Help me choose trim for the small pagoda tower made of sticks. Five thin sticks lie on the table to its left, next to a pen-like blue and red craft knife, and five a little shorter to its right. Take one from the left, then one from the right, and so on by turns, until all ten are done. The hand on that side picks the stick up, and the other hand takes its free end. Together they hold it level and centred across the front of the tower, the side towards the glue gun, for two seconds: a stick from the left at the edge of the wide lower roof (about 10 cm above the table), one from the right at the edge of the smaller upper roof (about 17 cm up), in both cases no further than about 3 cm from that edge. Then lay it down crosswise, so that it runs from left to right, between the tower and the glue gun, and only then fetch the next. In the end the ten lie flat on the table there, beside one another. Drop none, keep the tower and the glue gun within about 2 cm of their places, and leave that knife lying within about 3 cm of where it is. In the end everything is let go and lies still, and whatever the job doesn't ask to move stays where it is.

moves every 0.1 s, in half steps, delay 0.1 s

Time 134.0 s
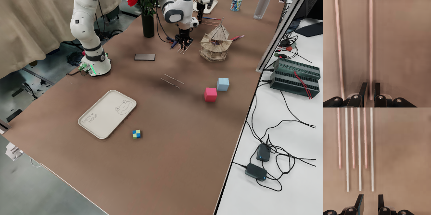C555 R539701526505599510588500452026e445564495 L585713639510599497463501407006e559554702

R499476490509500495500 L500478492500502500495
R499468490510500493500 L499454484500504500500
R501462489513500491500 L498436464502528496500
R499460490515500489500 L498428453505550490500
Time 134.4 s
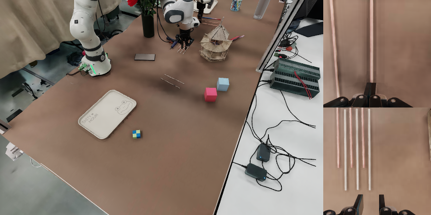C555 R540699525506599513588501452026e445563493 L584710636508600495462498408003e557553702

R499460487516500488500 L497438446506566486497
R499460487516502488500 L496448442508574485497
R502462487519502488500 L497460440508578485497
R503462489519502488500 L502466436508578488497
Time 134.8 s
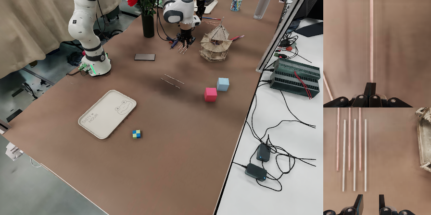C555 R543694523511597523588501452026e443562489 L582701626512599493430503429003e549549702

R506462489518500487500 L505472434508578488497
R508462488518500487500 L507474430506578489497
R508464490518500487500 L505478425505580490497
R508466490516502488500 L501482421503580492497
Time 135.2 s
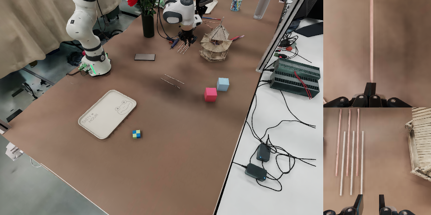C555 R546689522515593533588502453026e442561485 L581696618516598491408512463003e549549701

R510470491513502488500 L499486418503580494497e565528501
R512472492512502489500 L497488413503580494497
R512474495510502491500 L496490409505580493497
R514474495508502490500 L494490403505580493497
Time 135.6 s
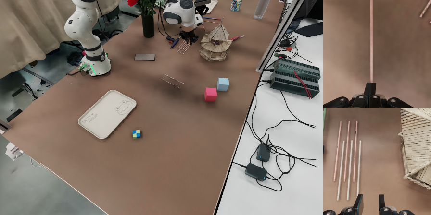C555 R548687522519590539588502453026e441560482 L581693610517598486401517499003e553551701

R516476497505502493500 L492490389505580493497
R516480497503502494500 L490490375504578496497
R516484499 L487492348503554497497
R514488501 L484492326501530501497
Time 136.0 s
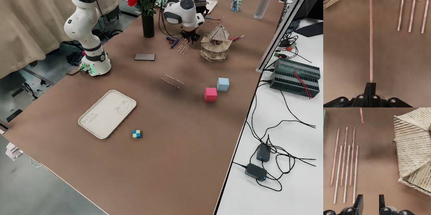C555 R551684521521589541588501452026e441560480 L579690596516597482410522538003e560555698

R513492502 L484500326503514503497
R511498503 L487510336503506503497
R508504506 L497520371
R507508507 L505528398
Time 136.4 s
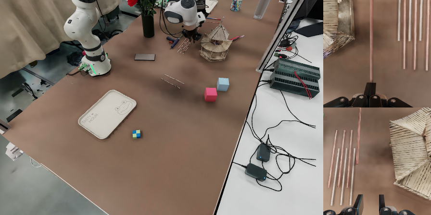C555 R553683521523588541588500452026e442561480 L573685570515597480415523547003e567564688

R509522513 L515532430
R510536520 L518532449
R512542522 L520532466
R514544522 L521530478
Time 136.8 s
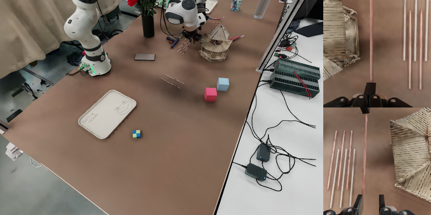C555 R553686523521588542588502453026e444562480 L572685562513597480414521547003e569568682

R516538515 L519528485
R516530512 L520526490
R514520506 L519526491
R510512502 L519526491
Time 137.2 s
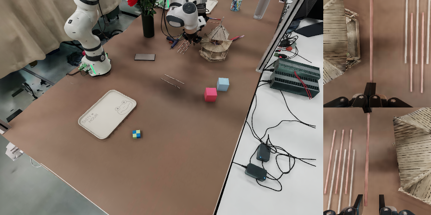C555 R555690525521588543588502453026e447565480 L573686562513597480414521547003e570570681

R508506500 L513522491
R507504499 L507516493
R506504497 L503508494
R504504499
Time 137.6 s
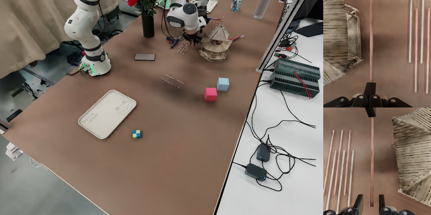C555 R555691525521588543588502452026e447566480 L574689561513597482414521547003e571572679

R503504497
R500504497 L501496501
R499504496 L500496503
R499502496 L500496503
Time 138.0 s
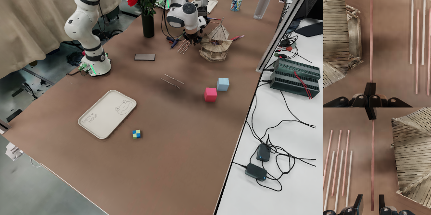C555 R556691526522588542588500453026e448566481 L574689560513597482414520547003e572573679

L500496503
L501496504
L501496504
L501496504
L501496504
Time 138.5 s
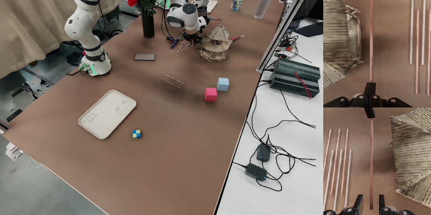C555 R556691525522588542588500452026e448566481 L574689560513597482414520547003e572573679

L501496504
L501496504
L500498506
L498498504
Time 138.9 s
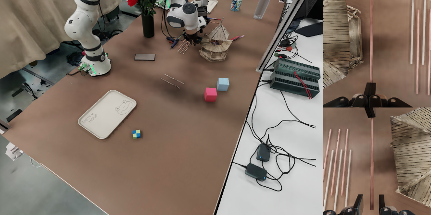C555 R556691525522588542588500452026e448566481 L575689560514597481414521547003e572573679

L497500506
L497502506
L497502506
hold
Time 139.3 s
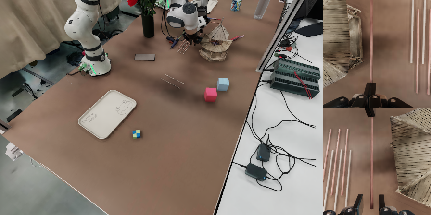C555 R556691525522588542588500452026e448566481 L574689560514597482414521547003e572573679

hold
hold
hold
hold
R499500499500500500473
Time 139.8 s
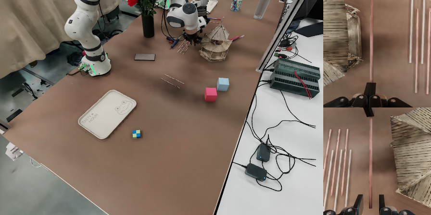C555 R556691525522588542588500452026e448566481 L574689561514597482414521547003e571572679

R500498500500500500474
R500498500500500500476
R500498500500500500486
R504498496500500500495 L504500496
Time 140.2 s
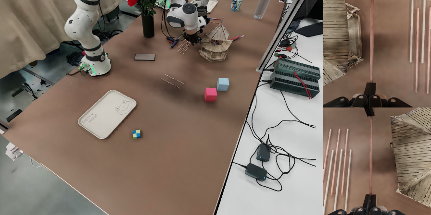C555 R556691525522588542588500452004e448566481 L574689561514597482414521546003e571572679

R510498493 L509500492
R518498490 L516500488
R525498486 L523500484
R526500484 L525500483
R525504486 L523504484
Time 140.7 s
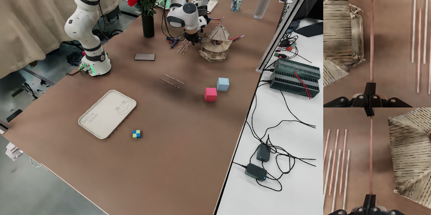C555 R557690524523588541588499452004e448566481 L576688560515597481414522546003e572572679

R519508491 L519508488
R513510494 L513512491
R512512495 L510512493
R509512495 L509512492
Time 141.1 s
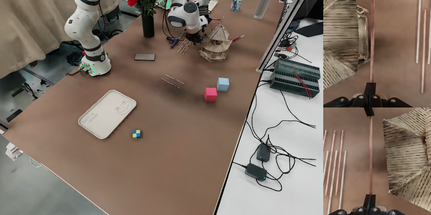C555 R559690524524588541588498452004e448566481 L577687559515597481414522545003e572573679

R509512495 L509512492
R509512495 L507512493
R504510496 L505512493
R503508497 L503510494
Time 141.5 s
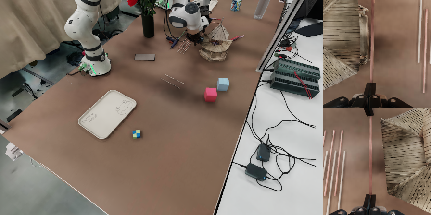C555 R560691523523588542588500452004e449567481 L578688559514597481414522546003e572573679

R500504497 L499506496
L497502497
hold
R499494501
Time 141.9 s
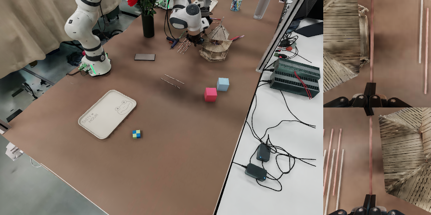C555 R560692523522588542588501452004e450568480 L578689558514597482414521546003e573575678

R499494501
R499494501
R499494501
R499494501
R499494501
R499494501
R499494501
R499494501
R499494501
R497496503
R497496503
R497498503
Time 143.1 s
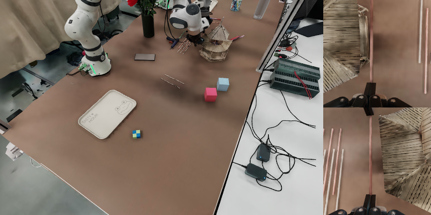C555 R560691523522588541588500452004e450568480 L578689558514597482414521547003e573575678

R498498504
R498500504
hold
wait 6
R501500501501500499514
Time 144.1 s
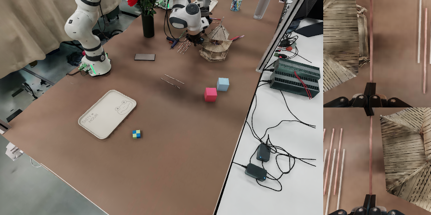C555 R559691523522588541588501452004e450568480 L578689558514597482414521547003e573574678

R501500501501500499509
R503500500501500499509
R502502496
R502504493 L502498496
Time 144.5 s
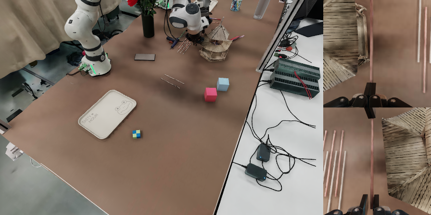C555 R559691524522588542588501452012e449568480 L578689559514597482414521547003e573574678

R502504493 L502498496
R502504496 L502498496
R499504499
R499504501
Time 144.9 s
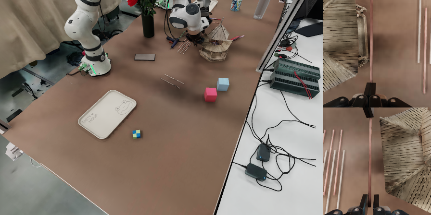C555 R560691523523588542588500452012e449568480 L578689559514597482414521547003e573574678

R499504501
R484500482
R471494462
R443490433497520506500
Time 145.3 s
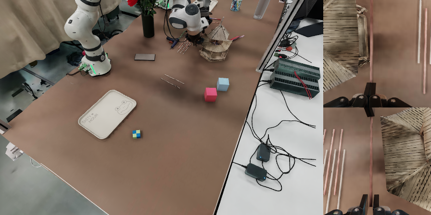C555 R559691522523588542588500452012e449567480 L578689558514597482414521547003e573574678

R418484412497538511500
R405482413495556515500 L485508513500500503497
R404480420493570519500 L467516529501500504497
R407480430492576521500 L445552558509500519497
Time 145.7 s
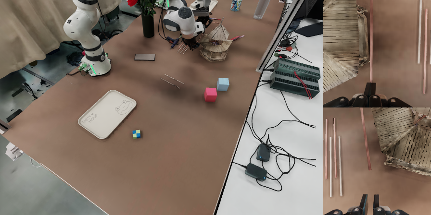C555 R550692510526589537577504437012e443562478 L577689559513597482414521546003e573574678

R413482439493580522500 L428584581517500531497
R419484446493582522500 L437600576517500533497
R423484448493582522500 L450606558514502530497
R428486449493580519500 L464592532507504523497
